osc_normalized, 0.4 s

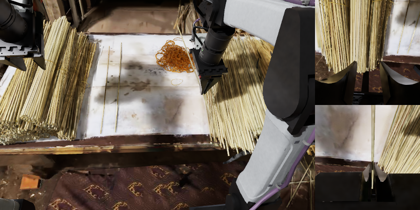R 335 -205 109, 14 3 -99, 6 -100 -2, 4. L 328 224 224, 47 3 -88, 4 -100 -1, 39. Camera -75 -4 571, 61 -11 -79, -10 -99 6

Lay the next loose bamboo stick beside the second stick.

[-0.023, 0.651, -0.106, -0.024, 0.088, 0.003, 1.00, 0.058, 0.006, -0.035, 0.011, 0.018, 0.014, 0.07]
